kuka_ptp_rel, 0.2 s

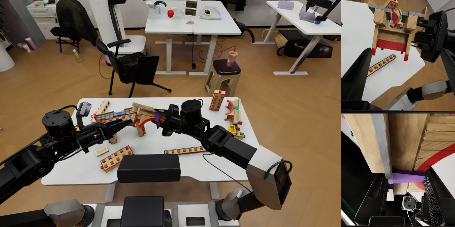R joints 44 91 -76 1 12 137, 284 -16 329, 55 79 -29, -73 28 -62, 38. L joints -37 73 -69 9 -14 -37, 230 92 371, 62 -76 -19, -52 -58 63, 83. Camera -86 -54 804, 62 -4 -78, -4 -100 1

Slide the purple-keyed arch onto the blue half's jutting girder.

R: PTP_REL {A1 -1.75, A2 1.05, A3 5.00, A4 -7.18, A5 -0.08, A6 -4.14}
R: GRIP(0.0)
L: PTP_REL {A1 -0.15, A2 0.20, A3 -0.08, A4 -0.04, A5 0.10, A6 -0.03}
L: GRIP(83.4)
